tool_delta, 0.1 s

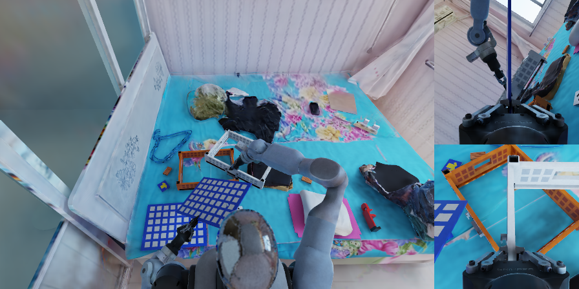R 75 1037 747, -40 88 25, 53 0 85, 12. L -96 1008 434, 61 -7 79, 46 85 -28, 5. Camera 1236, 0 74 67, 100 0 0

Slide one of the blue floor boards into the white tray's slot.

R501500500500500500488 L486513518497502525495
